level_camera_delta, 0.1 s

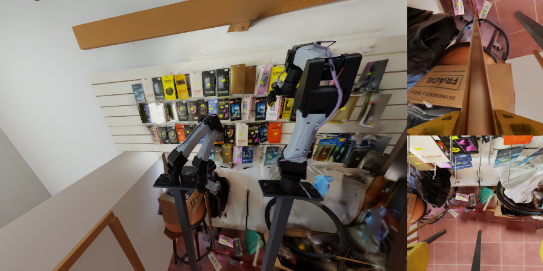R 408 101 635, 6 87 49, 99 1 -14, 82. L -37 623 577, 5 99 16, -43 17 -89, 22. Camera 672, -3 36 93, 100 7 0

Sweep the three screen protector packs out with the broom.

R500500500500500500501 L511495515507500495478
